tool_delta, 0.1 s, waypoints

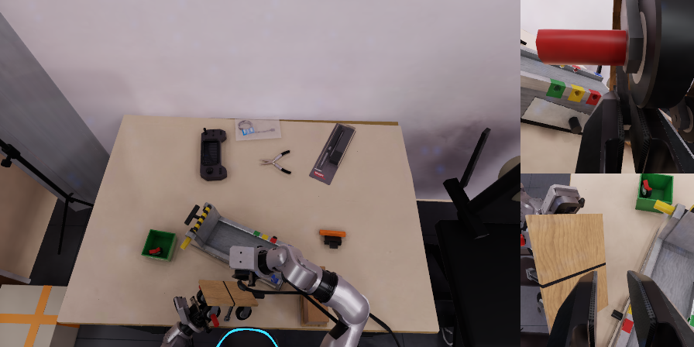R -66 846 188, -72 69 -1, 0 1 100, 23. L -121 980 149, 72 -27 64, 41 -58 -70, 8. Camera 1099, 0 88 48, 100 1 0

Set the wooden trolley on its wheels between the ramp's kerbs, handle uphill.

R500501500499499499499 L492513510512509465492
